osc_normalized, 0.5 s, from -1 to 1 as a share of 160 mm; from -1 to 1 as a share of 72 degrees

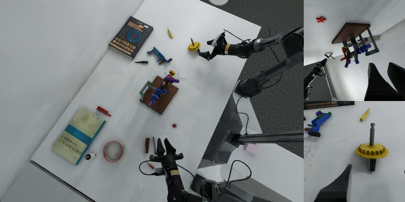R 316 -394 61, 80 -7 -59, -11 -99 -3, 92. L 281 214 179, 60 -65 -47, 80 48 36, 26. Camera 321 237 876, 13 -22 -97, -87 -49 0

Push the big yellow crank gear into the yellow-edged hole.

[0.061, -0.011, -0.059, -0.001, 0.003, -0.006, -1.00, 0.000, 0.000, 0.000, 0.000, 0.000, 0.000, 0.44]
